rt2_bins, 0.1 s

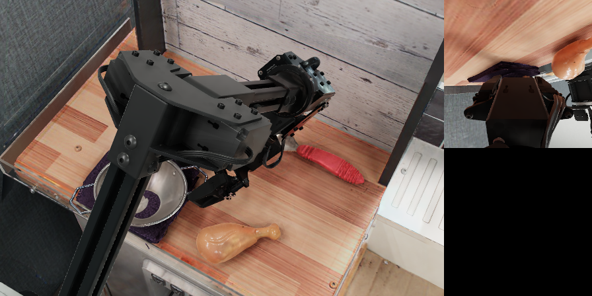R 275 39 41, -67 49 -55, -66 -73 16, 49. Camera 16 -152 621, 45 27 -85, 52 -86 0

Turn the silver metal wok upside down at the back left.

0 128 128 128 128 128 127 3
